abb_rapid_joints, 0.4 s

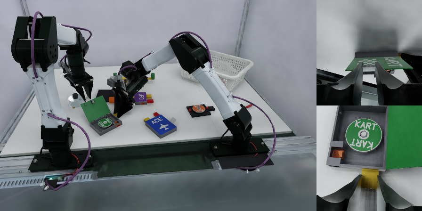R joints 47 137 101 -37 -60 -71, 245 139 19, -53 71 -46, 80 60 1, 24. L joints -7 92 69 -62 -3 -43, 271 261 91, 7 4 -100, 59 -81 1, 22. Camera -575 52 607, 82 -9 -56, -11 -99 0
T_ROB_R: MoveAbsJ [46.6,137.0,101.4,-36.5,-60.3,-71.3], vmax, fine, tool0;
T_ROB_R: g_MoveTo 23.9;
T_ROB_L: MoveAbsJ [-7.0,92.1,69.1,-61.8,-3.1,-43.0], vmax, fine, tool0;
T_ROB_L: g_MoveTo 21.6;

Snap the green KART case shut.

T_ROB_R: MoveAbsJ [46.6,136.9,101.0,-35.9,-60.4,-70.8], vmax, fine, tool0;
T_ROB_R: g_MoveTo 0.6;
T_ROB_L: MoveAbsJ [-9.5,89.2,68.5,-63.4,-5.7,-45.7], vmax, fine, tool0;
T_ROB_L: g_MoveTo 16.0;
